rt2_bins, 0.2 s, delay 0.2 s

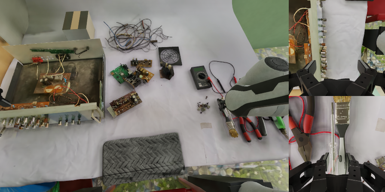R 386 -405 34, -3 -1 -100, -5 100 -1, 33. L 321 410 299, -4 2 -100, -100 -2 4, 85. Camera 155 14 723, 43 -4 -90, -9 -100 0

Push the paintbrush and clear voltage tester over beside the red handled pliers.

0 128 128 128 129 129 128 255 128 128 128 128 128 128 0
